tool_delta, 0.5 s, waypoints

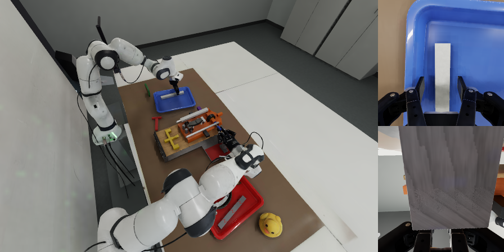R 203 817 603, -47 -1 88, -88 -1 -47, 21. L -108 919 1093, 14 99 8, 36 3 -93, 55. Camera 951, 0 79 61, 100 0 0

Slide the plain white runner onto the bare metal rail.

R500500500500500500479 L497503510497501501501
